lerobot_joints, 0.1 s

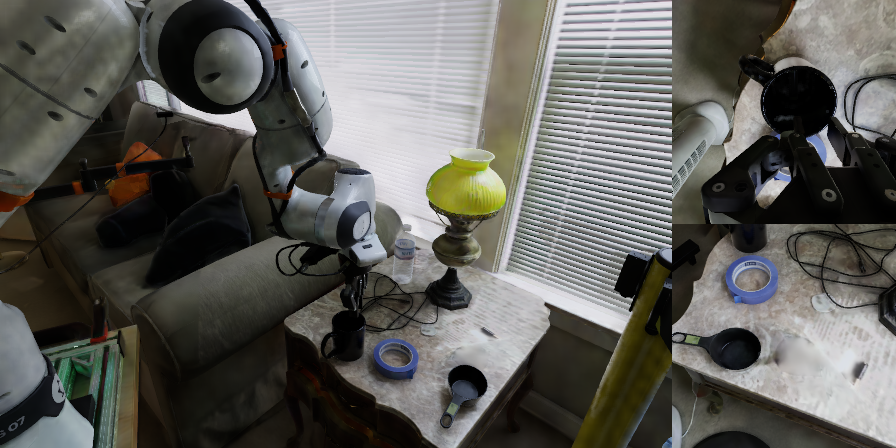R joints 4 46 14 -109 -26 154 83, 579 198 130, 3 -2 -100, 72 69 1, 29. Camera 241 -444 717, 36 82 -45, 91 -41 0
{"j1.pos": 4.4, "j2.pos": 46.4, "j3.pos": 13.6, "j4.pos": -109.1, "j5.pos": -26.3, "j6.pos": 154.2, "j7.pos": 83.3, "grip.pos": 33}

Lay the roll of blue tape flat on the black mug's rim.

{"j1.pos": 0.2, "j2.pos": 49.7, "j3.pos": 16.2, "j4.pos": -102.3, "j5.pos": -24.5, "j6.pos": 148.7, "j7.pos": 75.4, "grip.pos": 41}
